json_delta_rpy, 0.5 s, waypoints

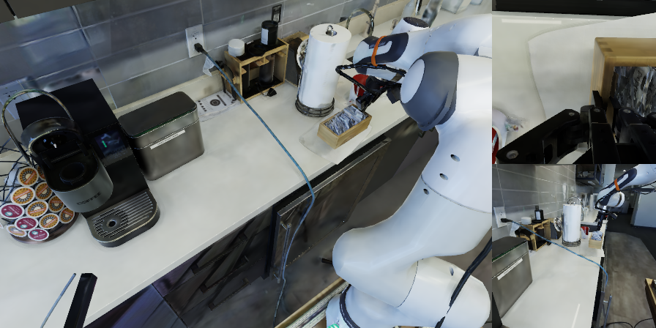R 481 -466 319, 15 2 -99, -7 100 1, 9. Camera 5 335 1021, 54 -34 -77, -53 -85 0

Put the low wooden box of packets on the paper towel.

{"arm": {"position": {"x": -2.6, "y": -7.8, "z": -46.0}, "rotation": {"roll": -0.9, "pitch": 0.5, "yaw": 1.4}, "grip": 0.00}}
